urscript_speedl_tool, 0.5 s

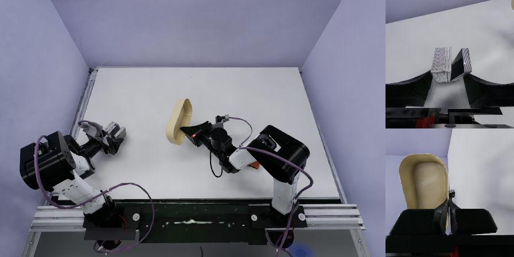R -32 754 440, -62 16 77, 18 98 -6, 2. L -340 809 439, 50 18 85, 86 -2 -50, 78. Camera 849, 0 86 50, 100 0 0

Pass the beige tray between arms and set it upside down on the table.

speedl(in_tool([0.006, 0.003, 0.002, 0.00, 0.02, 0.01]), a=5) # right
rq_move(255) # right
speedl(in_tool([0.020, -0.001, -0.014, 0.00, 0.00, 0.00]), a=5) # left
rq_move(24) # left
